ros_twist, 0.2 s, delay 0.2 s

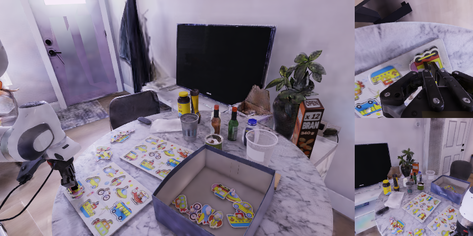R 290 246 42, 4 0 -100, 48 88 2, 11. Camera 147 -421 599, 66 58 -48, 64 -77 -6

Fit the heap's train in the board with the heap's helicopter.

twist: {linear: {x: 0.000, y: 0.000, z: 0.000}, angular: {x: 0.00, y: 0.00, z: 0.00}}
gripper: {position: 0.000}
